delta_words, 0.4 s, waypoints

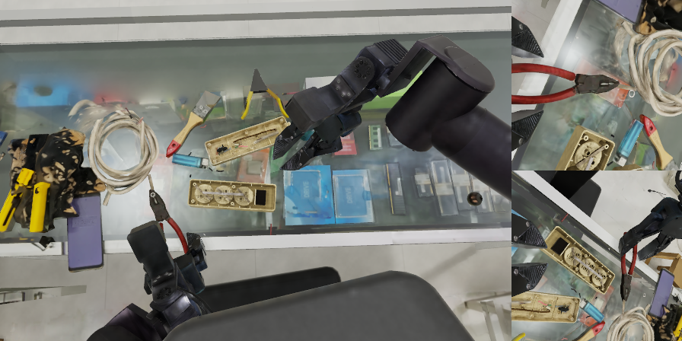R 52 742 193, -48 82 -32, -55 0 83, 17. L -160 854 45, -20 87 45, 91 0 41, 62. Camera 867, 0 97 22, 100 0 0

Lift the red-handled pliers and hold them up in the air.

R right 0 tipaway 1 open 1 L down 2 away 1 tipaway 0 close 1
